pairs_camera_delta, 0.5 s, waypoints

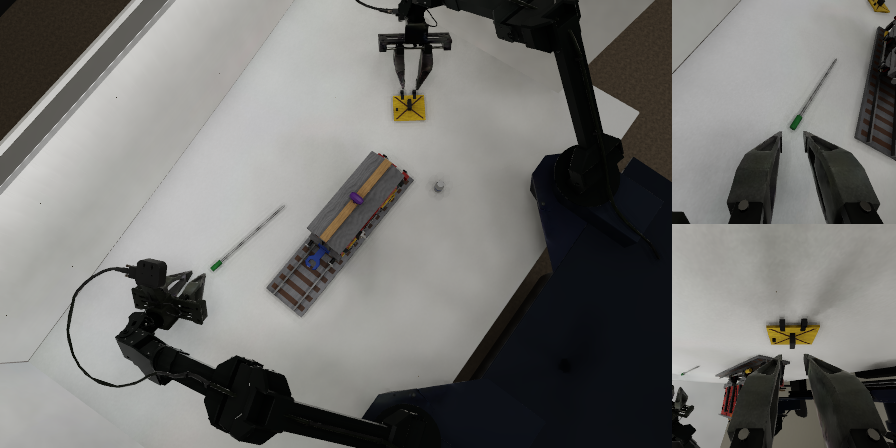R 160 -302 1316, 2 78 63, 100 -2 0, 23. L -284 109 1225, 34 -47 81, 94 17 -29, 23. Camera 1280, 0 -21 -98

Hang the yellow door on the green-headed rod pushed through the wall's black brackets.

R: position x=+0 y=+0 z=-1 rotation rx=+0.0 ry=+0.2 rz=+0.2 grip=-1 | L: position x=-10 y=+6 z=+5 rotation rx=+7.9 ry=-2.4 rz=+21.9 grip=+1
